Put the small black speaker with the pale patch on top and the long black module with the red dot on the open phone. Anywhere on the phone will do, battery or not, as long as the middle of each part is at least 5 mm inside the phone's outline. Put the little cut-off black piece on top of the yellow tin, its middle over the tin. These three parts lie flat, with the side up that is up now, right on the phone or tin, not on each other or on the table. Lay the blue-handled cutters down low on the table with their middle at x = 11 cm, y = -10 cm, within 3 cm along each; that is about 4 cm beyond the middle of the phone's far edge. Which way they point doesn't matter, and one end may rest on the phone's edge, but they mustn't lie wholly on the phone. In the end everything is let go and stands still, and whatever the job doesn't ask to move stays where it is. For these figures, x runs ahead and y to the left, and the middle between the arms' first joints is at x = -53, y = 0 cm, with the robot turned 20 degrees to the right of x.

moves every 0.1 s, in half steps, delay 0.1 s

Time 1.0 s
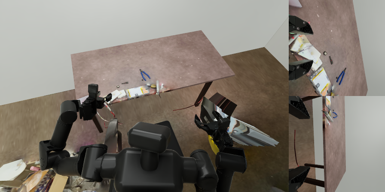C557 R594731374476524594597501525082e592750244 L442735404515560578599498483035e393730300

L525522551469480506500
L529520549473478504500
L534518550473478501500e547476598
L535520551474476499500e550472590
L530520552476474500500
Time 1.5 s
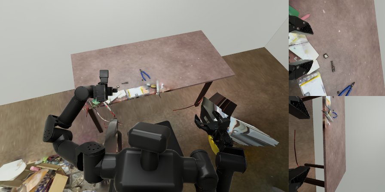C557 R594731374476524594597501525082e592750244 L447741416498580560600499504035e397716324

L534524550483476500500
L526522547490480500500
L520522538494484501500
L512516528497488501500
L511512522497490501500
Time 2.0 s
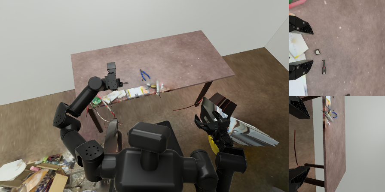C557 R594731374476524594597501525082e592750244 L454747427489586549598500522035e406710338

L507512522499492502500e507474515
L506510519502494501500e502472511
L503508514502494501500
L502508511
L504508512499496502500
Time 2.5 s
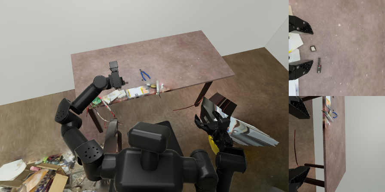C557 R594731374476524594597501525082e592750244 L456750431486587548596500528035e408707341

L504506512e502474508
L504506512500496500500e497468508
L499504509
L498504503
hold
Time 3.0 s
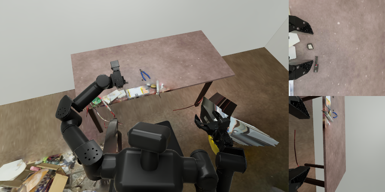C557 R594731374476524594597501525082e592750244 L457751433485587548595500530035e409703343

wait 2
L499518502500502500500
L493534503500504500500
L489530502
L490520500
L494516501e494488498
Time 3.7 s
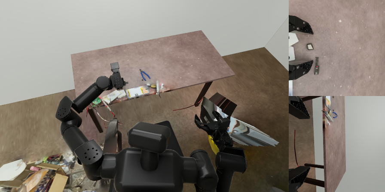C557 R594731374476524594597501525082e592750244 L456756434486587548596500529035e409704342

L496514499500500500466e494486498
L496504499499500502466
L498502499499500502474
L499504497500500500482
L499504497500500500482
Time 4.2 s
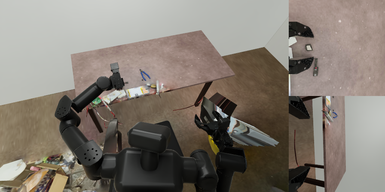C557 R594731374476524594597501525082e592750244 L456757434486586548596500529019e408702342

L499504497499500502482
L499494497
L499482497
L507468497
L511458498
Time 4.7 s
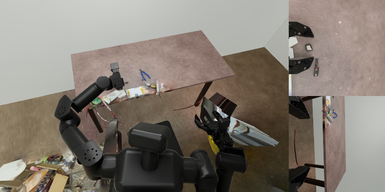C557 R594731374476524594597501525082e592750244 L455755434485587548596501530019e408702342

L511470498e498478503
L507488500e497482501
hold
hold
hold
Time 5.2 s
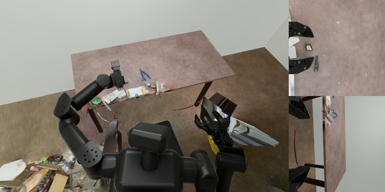C557 R594731374476524594597501525082e592750244 L457751434485586548596501529019e409699343

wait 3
L522494489
L545490477
L566492468
L573494465e515490513
L566496468e514482512
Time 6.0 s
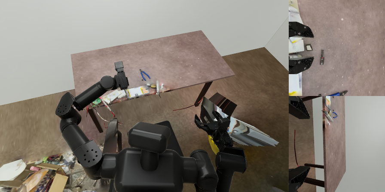C557 R594731374476524594597501525082e592750244 L465749429485587548595500530019e410699344

L555502472
L547508477
L544512479
L533510484e509480508
L525508488e507470507
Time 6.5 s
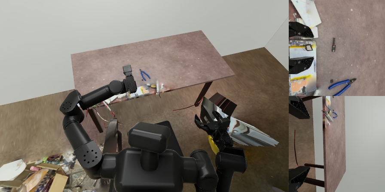C557 R594731374476524594597501525082e592750244 L478750423485587547596500530019e414698347

L517508492
L513512495
L511514495
L508512498e501476503
L508512498e502468504
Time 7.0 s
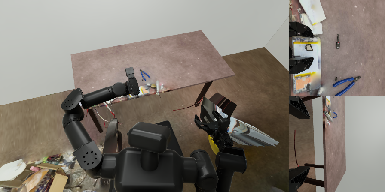C557 R594731374476524594597501525082e592750244 L481753421485587547596500530019e415695348

L505508496
L508510496
L507506497500502500514
L506502499500502500512e502488501
L503500499500502500510e500488500
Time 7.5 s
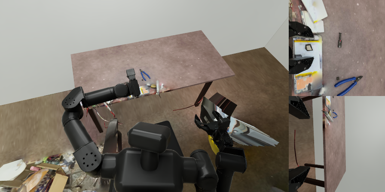C557 R594731374476524594597501525082e592750244 L482755421485587548596500529022e416691349

L501500498500502500505
hold
hold
hold
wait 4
L485494526500502500534
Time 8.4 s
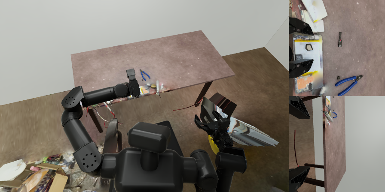C557 R594731374476524594597501525082e592750244 L482755421486587548596500528030e416690349

L471486550500504500534
L472484544502500501528
L472488544502500501512
L472492548500504500500
L465490554500502500500e508476503
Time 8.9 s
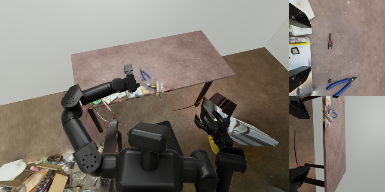C557 R594731374476524594597501525082e592750244 L476754430487587548597500525064e416688349

L475490544502502501500e509478504
L487492525
L491496520502502501500
L490500522
L485498526
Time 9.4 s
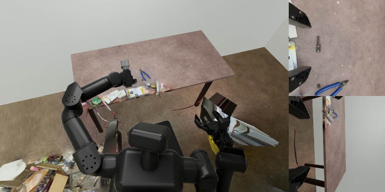C557 R594731374476524594597501525082e592750244 L472753437488587548597500523064e417685350

L488498521502502501500
L492498519
L491498516
L493498514
L493498514
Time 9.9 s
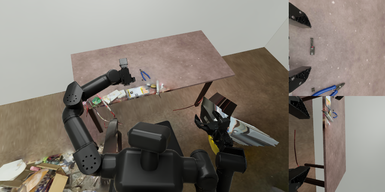C557 R594731374476524594597501525082e592750244 L469753441489587548597500522064e419685350

L494498515
L497496512
L497496508
L499496504
L499496504
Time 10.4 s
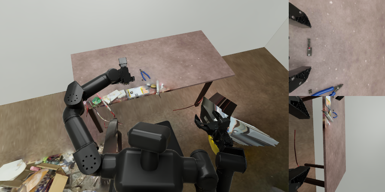C557 R594731374476524594597501525082e592750244 L468753443489587548597500522064e419684351

L499496504
L499496504
L499496504
L499496504
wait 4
L500514500500502500500
L500530500
L498534499
L498528499
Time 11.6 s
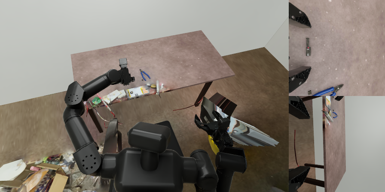C557 R594731374476524594597501525082e592750244 L468757444489587549598501521064e420685351

L500514500500500500471
L499508497500500500471
L500502500500500500476
L499504497498500499486
L498504499498500499486
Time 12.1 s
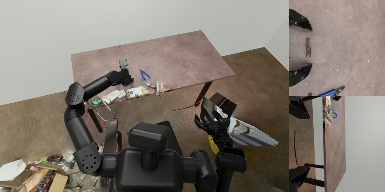C557 R594731374476524594597501525082e592750244 L468758444489586549598500521051e420686351

L499504497498500499486
L499492497
L499482497
L505466496
L511458495
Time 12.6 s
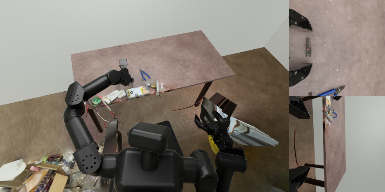C557 R594731374476524594597501525082e592750244 L468755444489587549598501521051e420685351

L509472497
L507490497
L503500495
L503502495
L503502495e498510499
L503502495
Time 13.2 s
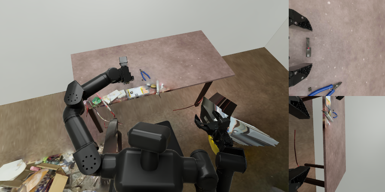C557 R594731374476524594597501525082e592750244 L469751443489587549598500521051e420684351

hold
hold
hold
hold
hold
hold
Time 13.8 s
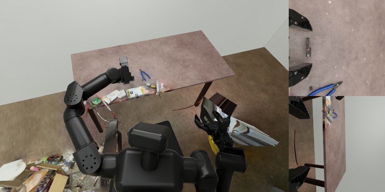C557 R594731374476524594597501525082e592750244 L469752443489587549598500521051e420685351

hold
L526496486
L552492473
L552494477
L554496474
L559496470
L579498462
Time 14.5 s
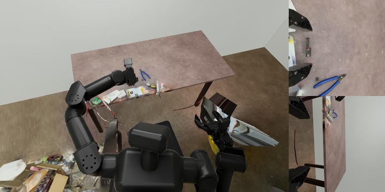C557 R594731374476524594597501525082e592750244 L480750437488586549598501522051e422685352

L555500472
L550506473
L550508473
L559510470e528490509
L546508476e523484509
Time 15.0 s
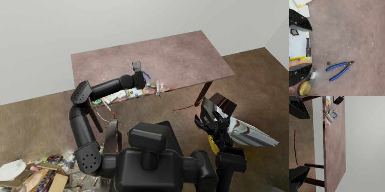C557 R594731374476524594597501525082e592750244 L492751432489586549598500522051e427686354

L533506484
L523512487
L518516488
L514518490
L512516493e511484502
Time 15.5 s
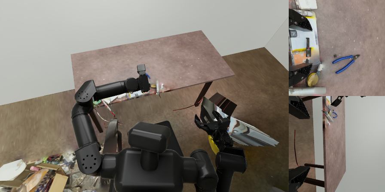C557 R594731374476524594597501525082e592750244 L498753428490587549598500521051e430685355

L511512495e511480502
L509510494
L509510494
L510512492
L508508496500500500514
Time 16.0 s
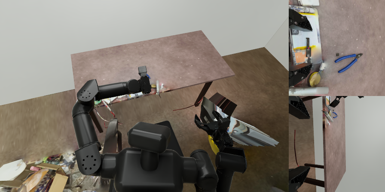C557 R594731374476524594597501525082e592750244 L500755427489587549598500521051e432683356

L507506497500500500512e506488502
L503502499500500500510e504488501
L502500497500500500505
L504500498
hold
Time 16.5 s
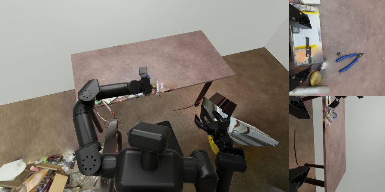C557 R594731374476524594597501525082e592750244 L501756427489586549598500521062e433682356

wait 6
L503478517503502499500
L506454533506502502500
L510454556513502502510
L517470567516504501510
L514482572517504504508
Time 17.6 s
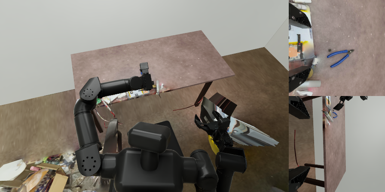C557 R594731374476524594597501525082e592750244 L503750435489583554598499520066e437680356

L506490545509502504500
L507498546511502502500
L509502557514502505500
L508506556514502505500
L508506544511504502500
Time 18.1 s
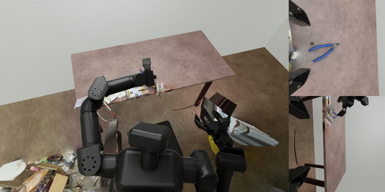C557 R594731374476524594597501525082e592750244 L506748450489576564598499518072e445681358

L502506526506502502500
L503506521505502503500e513522502
L504508522e515524503
L505510521504500501500
L505506518
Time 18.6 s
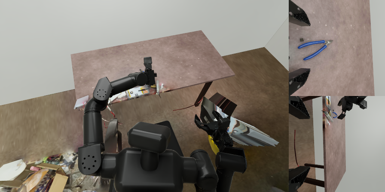C557 R594731374476524594597501525082e592750244 L506749457488573568599500517072e450684359

L504506515
L501506513503502502500
L501506513
L501506513
L501504513503500502500
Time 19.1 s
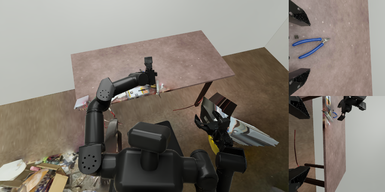C557 R594731374476524594597501525082e592750244 L507750460489572569599499517072e452686359

L501504506e503514499
L501504503e497514501
hold
L494500501
hold
